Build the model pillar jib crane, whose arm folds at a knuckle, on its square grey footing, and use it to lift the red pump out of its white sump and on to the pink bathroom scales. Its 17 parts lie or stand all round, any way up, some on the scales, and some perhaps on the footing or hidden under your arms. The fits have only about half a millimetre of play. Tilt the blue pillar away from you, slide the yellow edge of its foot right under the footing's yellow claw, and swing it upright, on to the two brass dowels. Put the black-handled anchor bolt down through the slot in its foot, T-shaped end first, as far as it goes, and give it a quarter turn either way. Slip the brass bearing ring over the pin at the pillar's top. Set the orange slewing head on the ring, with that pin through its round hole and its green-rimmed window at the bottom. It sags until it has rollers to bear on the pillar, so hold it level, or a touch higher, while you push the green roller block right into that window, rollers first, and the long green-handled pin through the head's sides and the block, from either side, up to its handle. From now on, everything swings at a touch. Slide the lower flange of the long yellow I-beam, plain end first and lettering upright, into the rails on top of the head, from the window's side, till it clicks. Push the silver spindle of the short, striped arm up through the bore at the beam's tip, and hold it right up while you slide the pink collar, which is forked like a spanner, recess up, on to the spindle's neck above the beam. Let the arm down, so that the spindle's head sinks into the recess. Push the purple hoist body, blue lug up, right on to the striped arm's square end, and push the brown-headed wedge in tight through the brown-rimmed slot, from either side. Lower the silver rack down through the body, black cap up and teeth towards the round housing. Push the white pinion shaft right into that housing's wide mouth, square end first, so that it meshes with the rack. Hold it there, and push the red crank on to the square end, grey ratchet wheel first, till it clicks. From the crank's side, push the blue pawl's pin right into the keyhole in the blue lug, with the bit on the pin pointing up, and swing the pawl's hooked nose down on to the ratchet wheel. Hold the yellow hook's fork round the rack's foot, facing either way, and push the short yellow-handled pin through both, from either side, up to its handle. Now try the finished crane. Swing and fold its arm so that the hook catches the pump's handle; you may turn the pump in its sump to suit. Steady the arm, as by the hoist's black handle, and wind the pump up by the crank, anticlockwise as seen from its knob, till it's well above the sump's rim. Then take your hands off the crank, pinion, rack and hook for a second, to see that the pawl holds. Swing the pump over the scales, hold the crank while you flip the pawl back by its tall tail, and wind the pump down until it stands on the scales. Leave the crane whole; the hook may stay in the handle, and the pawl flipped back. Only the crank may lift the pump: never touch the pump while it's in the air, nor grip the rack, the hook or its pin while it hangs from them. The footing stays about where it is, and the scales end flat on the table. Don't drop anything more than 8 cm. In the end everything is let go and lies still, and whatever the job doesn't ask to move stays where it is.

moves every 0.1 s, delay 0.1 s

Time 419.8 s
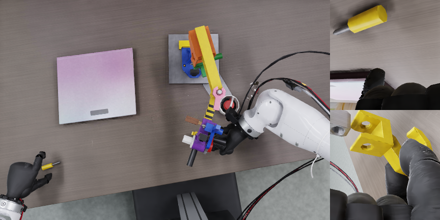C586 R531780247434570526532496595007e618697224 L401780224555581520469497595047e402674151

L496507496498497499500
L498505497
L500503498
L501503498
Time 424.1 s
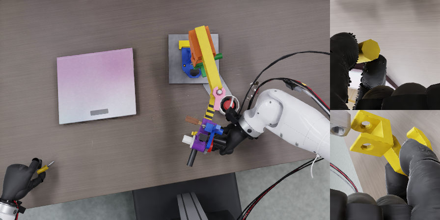C586 R531780247434570526532496595007e618697224 L401779223567571522468501595013e403679153

L501498501
L500498501
L499498501
L500499502
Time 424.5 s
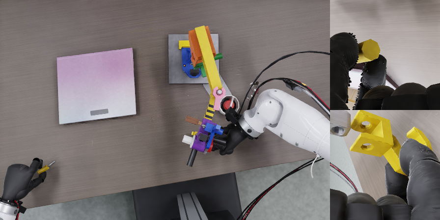C586 R531780247434570526532496595007e618697224 L401779223568571522468501595013e403678153

L500499501
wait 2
R499499502501500500497 L511498502501503500490
R499498503502499501497 L521496503501505501490
R499498503 L531495506502507500490
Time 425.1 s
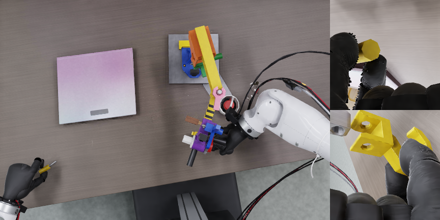C586 R531779247433570526531495595007e618697224 L405778223568571520472500596013e403678153

R499498502 L536494506502509500490
R500498502 L536494506502509500490
R500497502 L536494506502509499490
R500496502 L536495506501509499490
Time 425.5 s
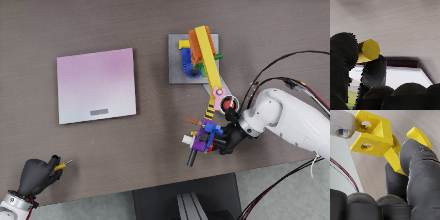C586 R530779247433569526531495595007e618696224 L417777225569571514483497599013e402676153

R500495501 L537494506501509500490
R500497501 L524495505501506500490
R501497501 L523496504502506500490
R500496501 L530496505502508500490
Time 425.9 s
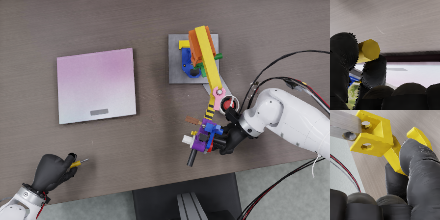C586 R530778247433569526531494595007e618696224 L429775227570571507494496600013e402676153

R500496501 L539494506502509499490
R500497501 L525496505501506500490
R501497501 L524496504501506500490
R501496501 L531496505501508500490
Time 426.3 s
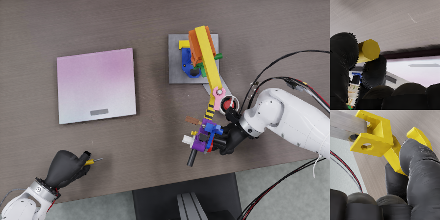C586 R530777247433569526531494595007e619695224 L440773228570571501504494600013e402676154

R500496501 L539494507502510499490
R500497501 L525495505502506499490
R500497501 L524496504501505500490
R501496501 L531496504501508501490
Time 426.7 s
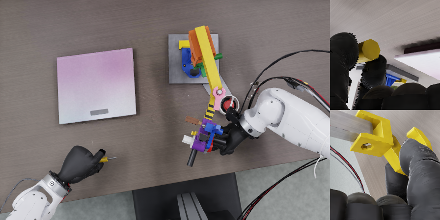C586 R530776247433569526531494595007e620695224 L452772230570571495515492599013e403678157

R500495501 L539493507502510499490
R500497501 L525495505502506499490
R500498501 L524496504501506500490
L531496504501508501490
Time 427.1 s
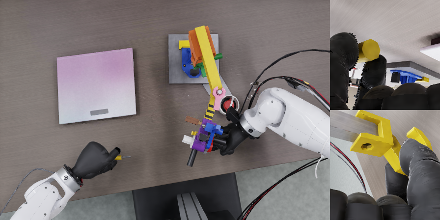C586 R530774247433569526531494595007e620694224 L463770232569571489525490596013e403680159

L539493506502510499490
L525495504502506499490
L524496504501506500490
L531496504501508501490
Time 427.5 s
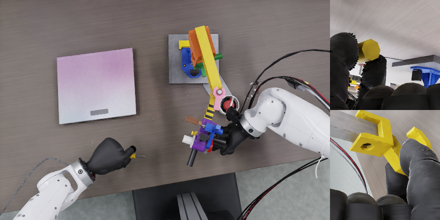C586 R530774247433569526531494595007e620694224 L474768233568572483535489593013e404682163

L539492506502510499490
L524495504502506499490
L524496504501506500490
L531496504501508500490
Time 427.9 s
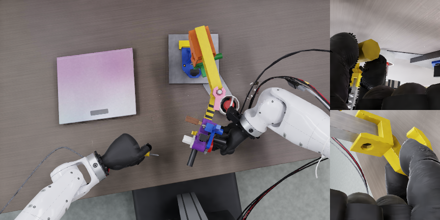C586 R530774248433569526531494595007e620694224 L485767235565572478544487589013e406685168

L538493505502509499490
L524496503501506500490
L520497502501504500490
L520498503501504500490
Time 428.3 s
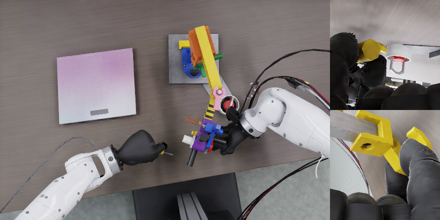C586 R530774248433569526531494595007e620694224 L497765237563573473553486584013e409688174

L522497503501504500490
L517498503
L514498502500502500490
L509498500
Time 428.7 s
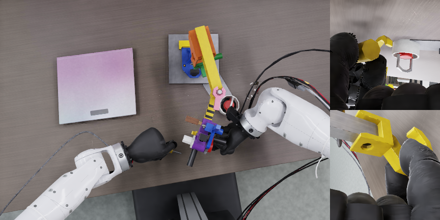C586 R530774248433569526531494595007e620694224 L503765238561573471556485581013e411690178

L507499501
L507500501
L509500501
L509500501
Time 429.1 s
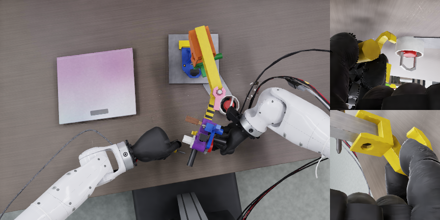C586 R530774248433569526531494595007e620694224 L506764238561573470557485581013e412691179

L510500500
L508500500
L505500499
L502500499
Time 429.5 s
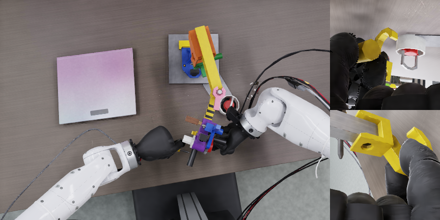C586 R530774248433569526531494595007e620694224 L509764239561573470557485581013e412692180

L502500499
L502500499
L502500499
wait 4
L498500508
L495499517
L492499527501500499490
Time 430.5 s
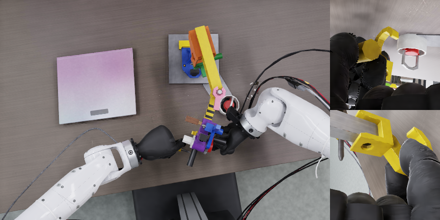C586 R530774248433569526531494595007e620694224 L509764240561573470557485581013e413692181

L492499529
L492499526
L494498520
L499499516
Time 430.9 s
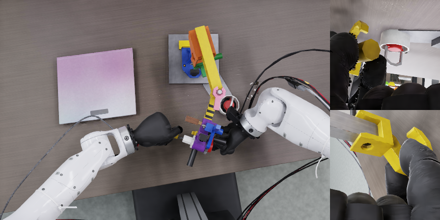C586 R530774248433569526531494595007e620694224 L507764250562572470557484581013e416694186

L504499512501499499490
L505499510
L503500507
L503500503
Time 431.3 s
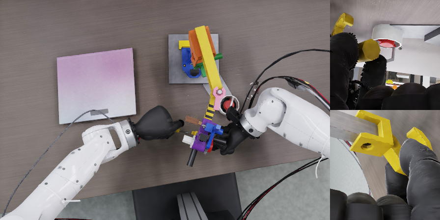C586 R530774248433569526531494595007e620694224 L509763254563572471557483581013e418694188

L504500500
L506500499
L508500497
L505500498
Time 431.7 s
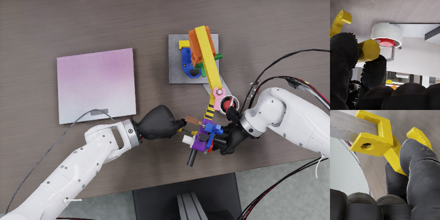C586 R530774248433569526531494595007e620694224 L511763254563572471556483581013e418695189

hold
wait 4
L501500500
L502500499
L504500499
